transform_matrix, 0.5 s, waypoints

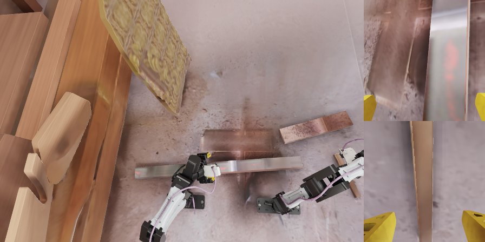R 169 -558 77, 6 -14 -99, 31 -94 15, 63. L 173 98 104, 47 -52 -71, -88 -20 -43, 94. Camera -120 0 1420, 37 18 -91, 7 -98 -17
right matrix: 0.949 0.308 0.064 0.169 0.314 -0.940 -0.137 -0.558 0.018 0.150 -0.989 0.077; gripper: 0.063
left matrix: -0.083 -0.880 0.468 0.173 -0.830 -0.199 -0.521 0.098 0.551 -0.432 -0.714 0.104; gripper: 0.094

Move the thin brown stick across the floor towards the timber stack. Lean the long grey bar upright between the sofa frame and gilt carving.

right matrix: 0.949 0.308 0.062 0.168 0.314 -0.940 -0.135 -0.558 0.017 0.147 -0.989 0.077; gripper: 0.062
left matrix: 0.020 -0.961 0.276 0.175 -0.884 -0.146 -0.444 0.094 0.467 -0.235 -0.852 0.069
